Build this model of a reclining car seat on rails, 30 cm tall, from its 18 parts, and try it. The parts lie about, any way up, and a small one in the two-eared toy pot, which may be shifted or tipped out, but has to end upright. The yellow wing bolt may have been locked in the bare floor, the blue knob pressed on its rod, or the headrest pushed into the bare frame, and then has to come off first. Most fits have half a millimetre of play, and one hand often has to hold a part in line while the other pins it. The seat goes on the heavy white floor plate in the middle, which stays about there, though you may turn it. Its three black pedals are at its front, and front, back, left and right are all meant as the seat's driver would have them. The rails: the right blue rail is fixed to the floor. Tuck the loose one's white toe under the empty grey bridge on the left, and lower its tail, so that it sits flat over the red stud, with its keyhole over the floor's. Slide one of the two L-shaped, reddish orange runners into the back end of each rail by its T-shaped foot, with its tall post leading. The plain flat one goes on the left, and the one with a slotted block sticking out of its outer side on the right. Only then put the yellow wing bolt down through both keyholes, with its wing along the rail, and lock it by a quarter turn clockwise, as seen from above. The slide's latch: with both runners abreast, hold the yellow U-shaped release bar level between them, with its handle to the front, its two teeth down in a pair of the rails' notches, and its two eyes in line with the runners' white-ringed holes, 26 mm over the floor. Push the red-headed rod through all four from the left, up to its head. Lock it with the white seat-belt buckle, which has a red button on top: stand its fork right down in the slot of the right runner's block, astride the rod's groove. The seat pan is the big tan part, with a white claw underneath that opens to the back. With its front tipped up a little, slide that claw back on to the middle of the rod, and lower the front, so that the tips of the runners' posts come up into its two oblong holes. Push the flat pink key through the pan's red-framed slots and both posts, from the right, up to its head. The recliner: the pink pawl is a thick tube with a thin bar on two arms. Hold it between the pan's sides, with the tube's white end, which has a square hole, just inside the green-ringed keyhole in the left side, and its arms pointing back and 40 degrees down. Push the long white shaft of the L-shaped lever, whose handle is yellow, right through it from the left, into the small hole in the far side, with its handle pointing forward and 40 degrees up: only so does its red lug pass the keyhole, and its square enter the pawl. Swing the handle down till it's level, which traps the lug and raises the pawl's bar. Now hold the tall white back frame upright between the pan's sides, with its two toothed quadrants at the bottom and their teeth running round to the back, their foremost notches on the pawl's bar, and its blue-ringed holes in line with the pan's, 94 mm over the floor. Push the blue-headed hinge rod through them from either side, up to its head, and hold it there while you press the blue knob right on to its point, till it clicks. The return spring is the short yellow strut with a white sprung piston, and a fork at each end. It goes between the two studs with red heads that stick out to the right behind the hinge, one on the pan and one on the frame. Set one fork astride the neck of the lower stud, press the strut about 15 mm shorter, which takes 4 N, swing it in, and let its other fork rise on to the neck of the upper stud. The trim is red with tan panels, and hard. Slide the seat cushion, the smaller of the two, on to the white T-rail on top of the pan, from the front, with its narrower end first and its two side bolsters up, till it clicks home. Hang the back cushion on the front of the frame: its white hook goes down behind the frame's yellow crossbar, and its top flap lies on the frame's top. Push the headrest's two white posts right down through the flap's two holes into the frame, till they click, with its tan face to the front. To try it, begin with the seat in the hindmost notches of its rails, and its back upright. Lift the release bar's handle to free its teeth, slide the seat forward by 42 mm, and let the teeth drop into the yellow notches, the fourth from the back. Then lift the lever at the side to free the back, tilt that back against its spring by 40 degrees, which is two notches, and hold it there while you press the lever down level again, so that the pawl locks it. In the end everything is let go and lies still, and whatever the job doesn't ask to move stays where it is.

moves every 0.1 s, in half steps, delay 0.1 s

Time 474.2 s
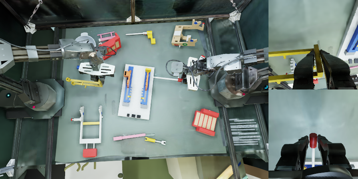C575 R556707319476597502487499401015 L458694314504598481599494487010

L549406513522530469491
L549406513522530469491
L547408513524528469491
L549434511526528468491
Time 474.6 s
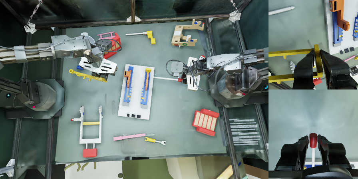C575 R556707319476597502487499401015 L464682315516598491593482469010

L553456511526528468491
L557478512526528468491
L557494512526528470491
L554500505526528472491
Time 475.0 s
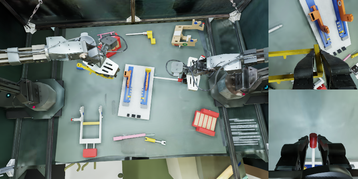C575 R556707319476597502487499401015 L473678317533595501582472450010

L550504503526528474491
L548502499526530474491
L548500497526530474491
L547498493526530474491
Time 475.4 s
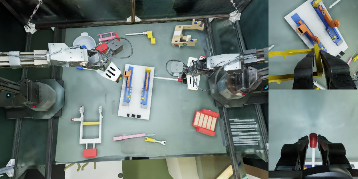C575 R556707319476597502487499401015 L481680316548588508567469433010

L547496489526530474491
L543496483524530473491
L541492481524530473491
L539490478524530473491
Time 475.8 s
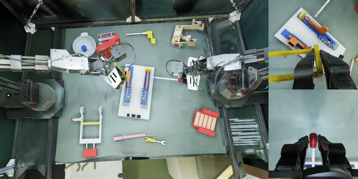C575 R556707319476597502487499401015 L488680313562578509549470418010

L540488474526530474491
L538486470524530473491
L536484466524532473491
L532482464524532473491
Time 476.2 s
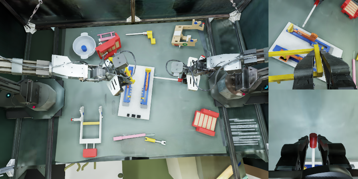C575 R556707319476597502487499401015 L494678308575566507529477407010

L529482460524530473491
L525480453522530473491
L521478451522532473491
L517476449520532471491
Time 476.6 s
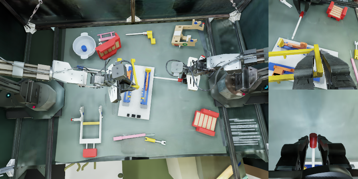C575 R556707319476597502487499401015 L498676301585553500509486401010

L515476445520532471491
L513496449518528475491
L511512453513524479491
L508542470507514486491
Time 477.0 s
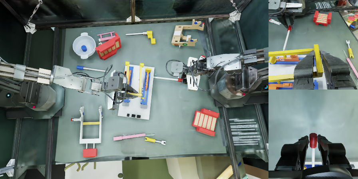C575 R556707319476597502487499401015 L500675292590541489490497401010

L507556486502506492491
L504556496500502494491
L504536498
L504526500
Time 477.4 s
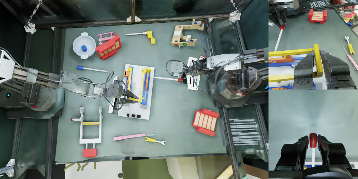C575 R556707319476597502487499401015 L500685290591539487486498401010

L504526502
L504526502
L502522504
L504516506502498498491
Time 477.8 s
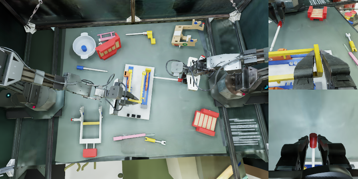C575 R556707319476597502487499401015 L500690289591538486486498401010

L504512506
L504512504
L502512502
L504510502
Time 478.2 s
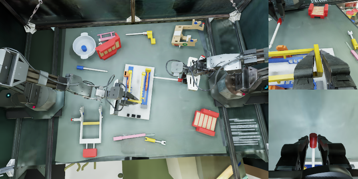C575 R556707319476597502487499401015 L500693290591539487487498401010

L502506500
hold
L504496502
L504496500
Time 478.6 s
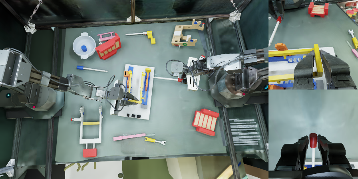C575 R556707319476597502487499401015 L500694290591538487487498401010

L504496502
L504496502
L504494502
L504494502
L504494502
L504494502
L504494502
L504494502
L504494502
L504494502
L504494502
L504494502
L504494502
L504494502
L504494502
L504494502
L504494502
L502496502
hold
L502496502
hold
L502496500
L502498502
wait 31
L500504500500502502491
L500510500
L500516502500504502491
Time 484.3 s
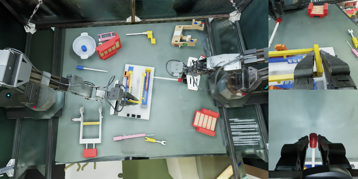C575 R556707319476597502487499401015 L500695290591538486485499401010

L502516504500504502491
L502516504
L502516504
L502512502
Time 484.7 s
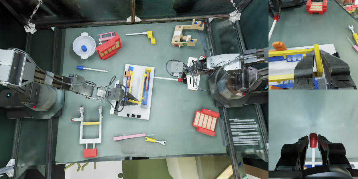C575 R556707319476597502487499401015 L500698290591540485483500401010

L502514502
L502512502
L504508504
L506502502
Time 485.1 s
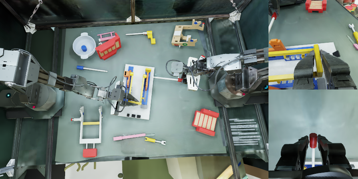C575 R556707319476597502487499401015 L500700290590540484483499401010

L506500502
L506498504
L502500502
hold
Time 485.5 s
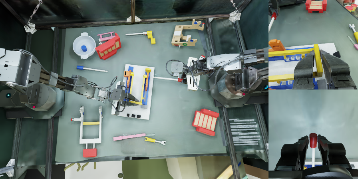C575 R556707319476597502487499401015 L501700290591539484483499401010

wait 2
L502502502498500498491
L502506500498500496491
L500508500497498492491
L498510498499500490491
L494514500499500490491
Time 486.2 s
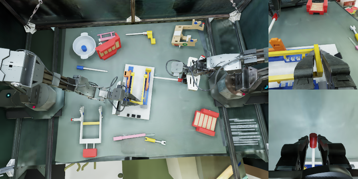C575 R556707319476597502487499401015 L502701290593535484484498401010

L492516500499500492491
L490516499498500494491
L488518497500500494491
L488516499500500494491
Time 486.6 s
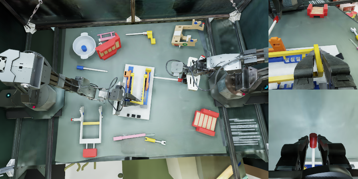C575 R556707319476597502487499401015 L502702290595528485484499401010

L488516497498502496491
L488512497
L488512497
L488512497
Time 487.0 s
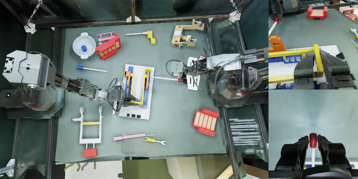C575 R556707319476597502487499401015 L502703291596525484484499401010

L488510497
L488512497
L490508497
L490508497
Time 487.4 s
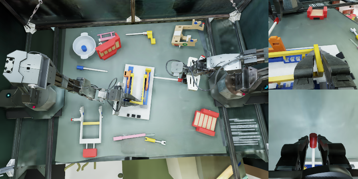C575 R556707319476597502487499401015 L502703290595525484483499401010

L490510497
L490508497
L490510499
L490508499
L490510499
L492508500
L490510499
L490510499
L492508498
L490504495
L490500495
L490500495
L490500495
L492502496
L492506494
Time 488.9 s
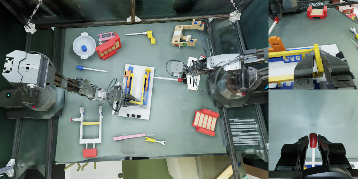C575 R556707319476597502487499401015 L502703290595526484483499401010

L490510495
L492510496
L492510496
L492510498
L490510497
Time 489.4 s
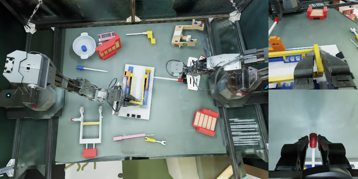C575 R556707319476597502487499401015 L502703290596525484484499401010

L490512495
L492510498
L492510498
L492510498
L492508498
L492510498
L494508498
L494508498
L494508498
L494508498
L494508498
L494508498
L494506498
L494506498
L496506498
L496506498
L496506498
L496506498
L496504500
L496504498
L496506498
L496504500
L496504498
L496506498
L496504498
L496504494
L495502492
L493502492
L493502492
L495502492
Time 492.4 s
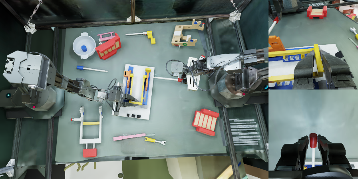C575 R556707319476597502487499401015 L501703290595525484484499401010

L494504494
L498502498
L500502500
hold
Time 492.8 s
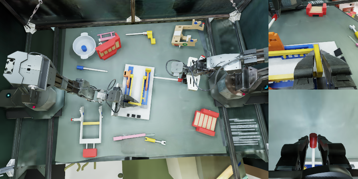C575 R556707319476597502487499401015 L500705290595527484484499401010

hold
hold
hold
hold
hold
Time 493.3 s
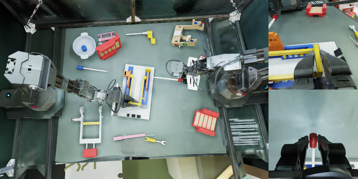C575 R556707319476597502487499401015 L500705290595526484484499401010

hold
R498502500 L500500502
R496504498 L502500502
R492508498500502500490 L502500504
R488508497 L502498504
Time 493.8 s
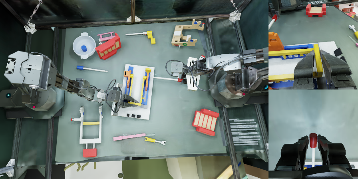C575 R555708319476597502486499401015 L500705290595526483483499401010

R486506497 L502500504
R484502497502500500490 L502498506
R484500499 L502498504
R484498499 L502498504
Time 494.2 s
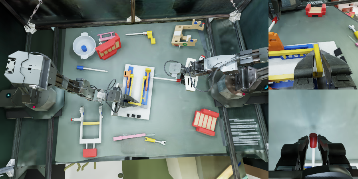C575 R554709318477597503486500401015 L500705290595526483483499402010

R488496499 L502500504
R490496499 L502498504
R492496498 L502498506
R492496498 L502498504
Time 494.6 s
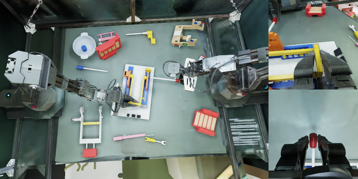C575 R553709319477597503486500401015 L500705290595526483483499402010

R492496498 L502498506
R494496500 L502498504
R494496500 L502498504
R494496500 L502498504
R494496500 L502498504
R494496500 L502498506
R494496500 L502498504
R494496500 L502498504
R494496498 L502498504
R494496498 L502498504
R496498498 L502498504
R496498500 L502498506
R496498500 L502498504
L502498504
R496498500 L502498502
hold
R494498500 L502496504
R492498500 L502496504
R488496501 L502496504
R486498501 L502496504
R484498501 L502496504
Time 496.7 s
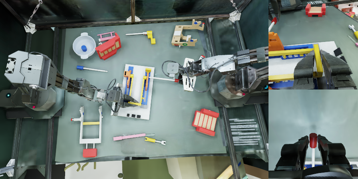C575 R552709319476597503486500401015 L500705290595526483483499402010

R484498501 L502496504
R482498501 L502496504
R478496503 L502496504
R478498503 L504496504
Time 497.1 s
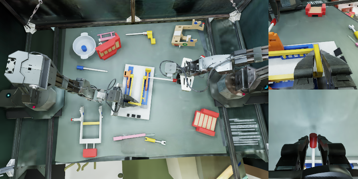C575 R549709319477597503486500401016 L500705290595527483483499402010

R478498503 L504496504
R476494502 L504496504
R472492504 L504496504
R468490504500500506490 L502496504
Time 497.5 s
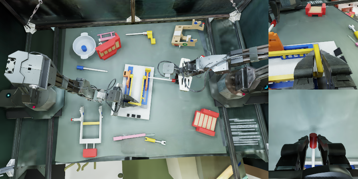C575 R549710319479598503486500401016 L500705290595527483483499402010

R466488504500500508490 L504494504
R464486504500500508490 L504494504
R462486504501498508490 L504496504
R466486504501498508490 L504494502
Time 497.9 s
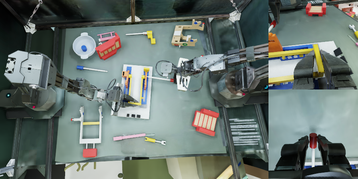C575 R547711319480598502484499401015 L500705290595527483483498401010

R470484502501498508490 L504494502
R470482502501498510490 L504494502
R470482502501498510490 L502496502
R470482502501498510490 L502496502
